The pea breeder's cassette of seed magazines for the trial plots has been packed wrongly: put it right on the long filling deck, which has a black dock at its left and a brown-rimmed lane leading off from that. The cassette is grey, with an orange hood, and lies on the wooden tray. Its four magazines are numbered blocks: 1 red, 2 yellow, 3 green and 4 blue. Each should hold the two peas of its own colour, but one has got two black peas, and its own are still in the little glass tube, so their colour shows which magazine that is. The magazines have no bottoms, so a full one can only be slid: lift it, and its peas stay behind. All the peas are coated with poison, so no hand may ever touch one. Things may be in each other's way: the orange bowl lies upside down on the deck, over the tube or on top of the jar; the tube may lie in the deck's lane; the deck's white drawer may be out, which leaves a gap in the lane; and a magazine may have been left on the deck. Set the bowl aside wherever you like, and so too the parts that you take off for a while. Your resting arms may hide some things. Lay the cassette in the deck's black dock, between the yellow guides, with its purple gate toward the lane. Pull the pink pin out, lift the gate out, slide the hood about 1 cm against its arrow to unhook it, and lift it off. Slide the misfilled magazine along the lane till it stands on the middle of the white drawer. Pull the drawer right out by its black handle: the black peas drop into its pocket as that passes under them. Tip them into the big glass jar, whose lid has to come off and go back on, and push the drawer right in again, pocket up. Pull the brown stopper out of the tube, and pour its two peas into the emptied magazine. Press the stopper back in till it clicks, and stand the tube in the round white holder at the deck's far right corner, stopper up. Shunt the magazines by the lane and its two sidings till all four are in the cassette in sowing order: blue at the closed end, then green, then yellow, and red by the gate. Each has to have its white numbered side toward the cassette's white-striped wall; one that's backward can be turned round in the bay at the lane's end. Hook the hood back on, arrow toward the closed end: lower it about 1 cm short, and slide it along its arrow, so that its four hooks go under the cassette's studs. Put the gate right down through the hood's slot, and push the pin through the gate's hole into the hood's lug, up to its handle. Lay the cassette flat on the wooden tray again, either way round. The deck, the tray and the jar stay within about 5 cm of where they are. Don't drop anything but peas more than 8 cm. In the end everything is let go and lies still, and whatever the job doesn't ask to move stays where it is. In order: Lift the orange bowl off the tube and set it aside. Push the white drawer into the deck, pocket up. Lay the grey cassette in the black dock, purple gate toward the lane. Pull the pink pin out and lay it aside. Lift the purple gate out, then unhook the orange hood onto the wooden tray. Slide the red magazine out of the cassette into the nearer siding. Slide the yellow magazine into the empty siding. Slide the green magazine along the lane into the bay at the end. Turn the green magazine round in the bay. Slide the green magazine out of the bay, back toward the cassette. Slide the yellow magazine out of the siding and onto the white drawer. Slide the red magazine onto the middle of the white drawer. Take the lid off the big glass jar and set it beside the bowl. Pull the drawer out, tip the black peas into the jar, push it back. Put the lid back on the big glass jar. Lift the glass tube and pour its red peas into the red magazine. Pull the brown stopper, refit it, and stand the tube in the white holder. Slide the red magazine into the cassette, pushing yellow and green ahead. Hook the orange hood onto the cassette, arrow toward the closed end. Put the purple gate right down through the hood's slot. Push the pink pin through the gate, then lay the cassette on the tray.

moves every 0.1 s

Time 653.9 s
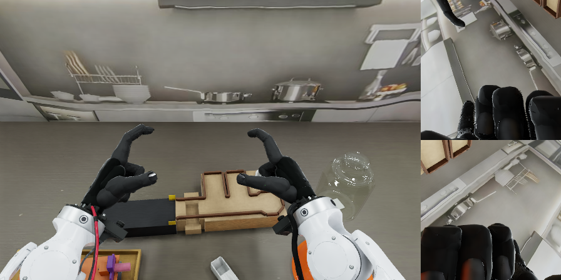C543 R517622360404514523477503403093e576615238 L474613352596478515484497599094e414616233

R512507494500498493500 L506506494501504507491
R524514487499496485500 L512512489501507514491
R520511490499497488500 L509508492501505510500
R519510490500497489500 L509507492501506509494
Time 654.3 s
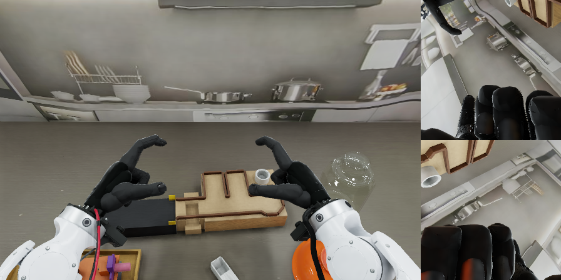C543 R524626357406527519481505402093e582612236 L477616349599490509490494599086e411615234

R523514486500496485500 L513511488502508514493
R520511490499498489500 L509507492502505510500
R518511490499497489500 L509507492501505510493
R523515486499495484500 L512512488501508514493
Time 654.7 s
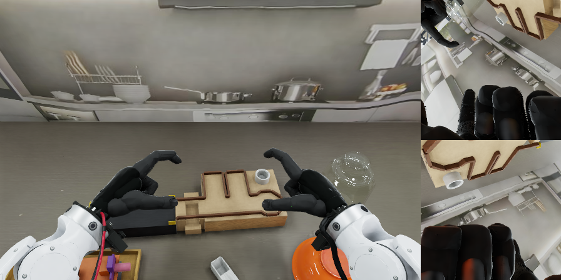C543 R532631351412546514488508401093e591607234 L481621345599510498502491600073e406613235

R520511490499497489500 L509507492501506509500
R519510490500497489500 L509507492501505510493
R523514486500496485500 L512512489502507515492
R519511490499497489500 L509507492501506510500
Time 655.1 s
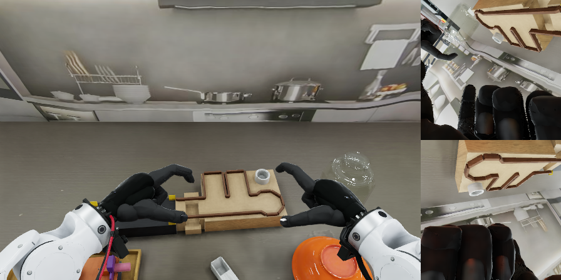C543 R541636347421561510494510401093e598601231 L486625341596527490513491599064e403611238

R518511489499497489500 L510507492501506509493
R524514486499496484500 L513511489502507514493
R519511490499497489500 L510507491501505510500
R518510490499497489500 L510506491501506509494
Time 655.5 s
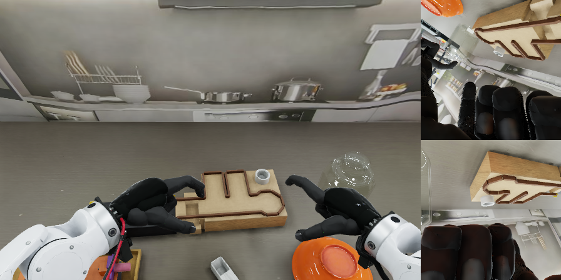C543 R548641343432573506501509400093e603595230 L490629337589541483522492597054e401610240

R524515486499496485500 L512512489502508514493
R519510490499497489500 L509507492502505510500
R518511489499497489500 L510506492503505509495
R524514486500496485500 L513512488504508514495
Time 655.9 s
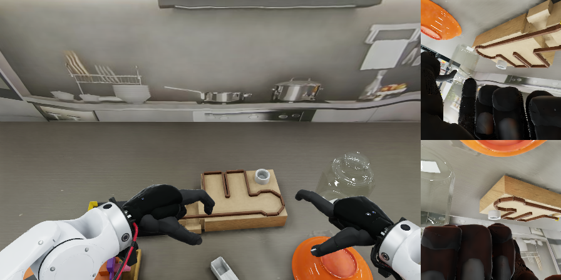C543 R557646338447585503507508401093e608590229 L494633333579557477532494594045e401609244

R518510490500497489500 L510507491502506509500
R518510490499497489500 L510506492503505509500
R524514487499496485500 L512512489506507513500
R519511490499498489500 L511507490504506508500
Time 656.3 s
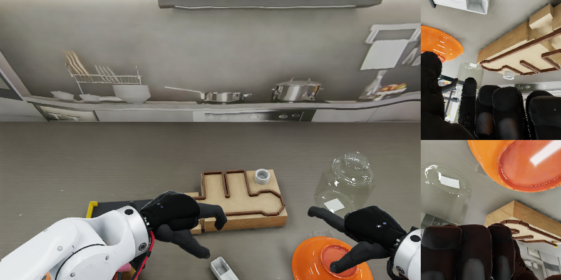C543 R565650334463593500513505401093e611583228 L498637329567570474541494591044e401609247

R518510489499497489500 L511507490504506508494
R524514486500496485500 L513512489507507513494
R518510490500497489500 L512507491504505508500
R505504495499499497500 L513507490505506507500
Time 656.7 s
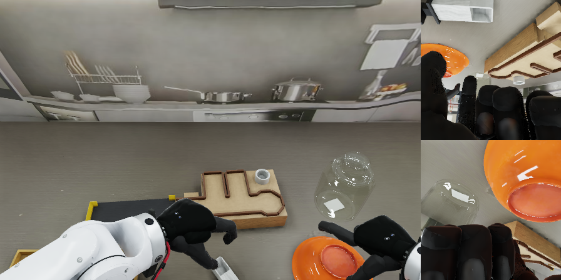C543 R572654330478597499518503402093e614579227 L502642325554580475549494587038e402609250

L513512488509508512500
L518513483509510513500
L518513484510510513500
L518513484510510513500
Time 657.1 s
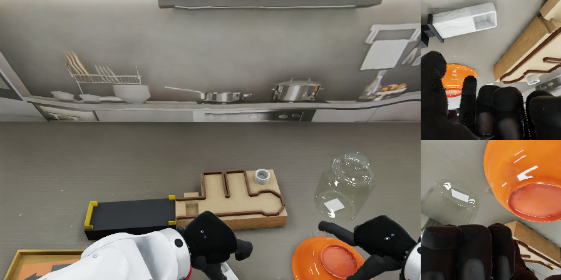C543 R572654330477597498518503402093e614578227 L508647320534592482561493579038e405610253

L518513483509510512500
L518513484510510512500
L517515484510509513500
L516514485509508512500
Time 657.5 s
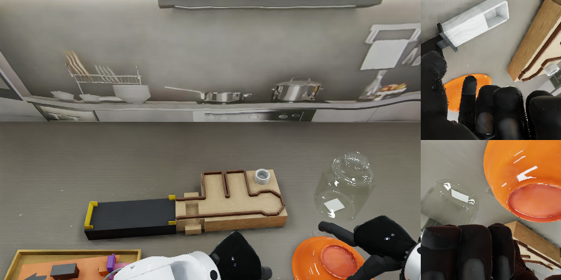C543 R572654330478597498518502402093e614578227 L514652315516598492571494570038e409612256

L514511487507508510500
L510509490505506508500
L506505494503503505500
L505505495503503504500
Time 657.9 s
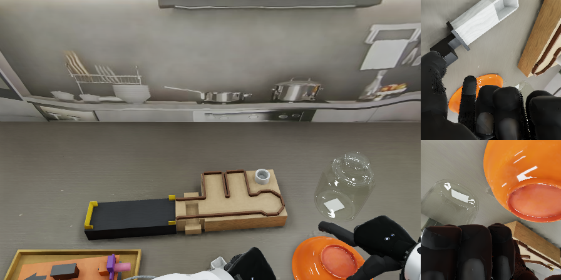C543 R572654330478597498518502402093e614578227 L518656310504600500577497563038e414613259

L505505496503503504500
L505505495503503504500
L505504496503503504500
L505505496503503504500
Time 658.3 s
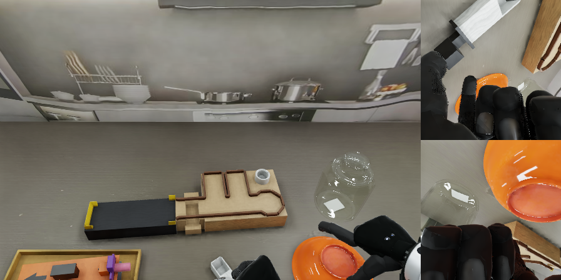C543 R572654330478597498518502402093e614578227 L520658309498600504580499560038e416613260

L505505496503503504500
L503504496502502504500
L502502498
hold
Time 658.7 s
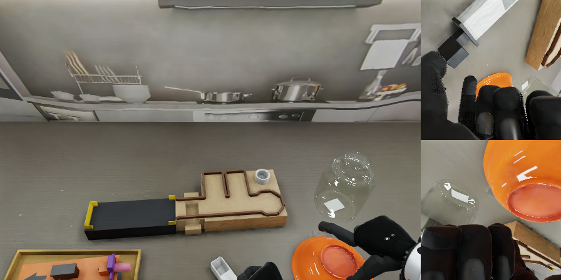C543 R572654330478597498518502402093e614579227 L521659307494600507581501558038e418614260

hold
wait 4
R501508500
R501515500
R500518499
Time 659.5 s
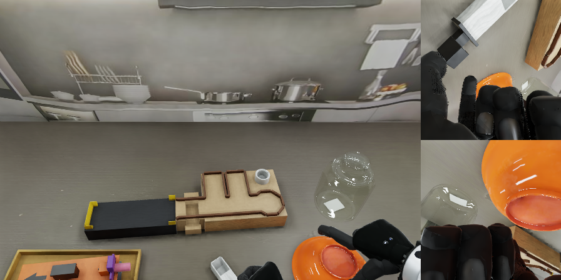C543 R573658330478598498518502402093e613581227 L521659307494600507581501558038e418614260

R500516500
R500512501
R500505501500500500494
R499501501501500500494
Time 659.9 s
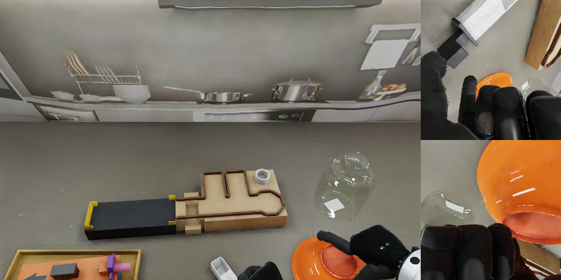C543 R573662330478598498518502402090e611583228 L521659307494600507581501558038e418614260

R499500501501500500489
R499500501500500500489
R500501500500500500489
R502503498499501500489
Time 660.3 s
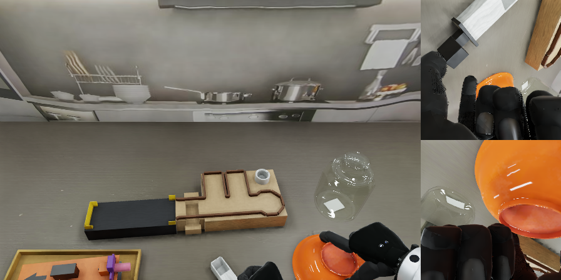C543 R572661331477597499518503402077e611584228 L521659307494600507581501558038e418614260

R502504497499501500489
R502504497499500499494
R502505497499500499494
R502503497499500499494
